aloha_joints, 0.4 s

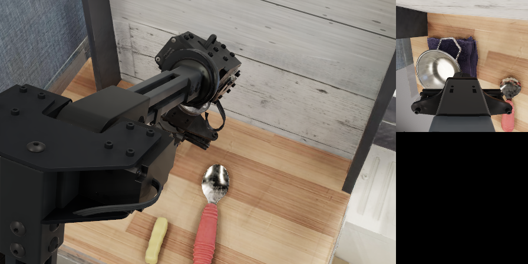R joints 2 26 8 28 61 -22, 349 73 47, -9 41 -91, 12 -90 -42, 5. Camera 6 -132 600, 54 25 -81, 42 -91 0
[0.031, 0.450, 0.147, 0.487, 1.072, -0.378, 0.09]

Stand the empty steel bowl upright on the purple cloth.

[0.029, 0.460, 0.134, 0.496, 1.059, -0.375, 0.00]
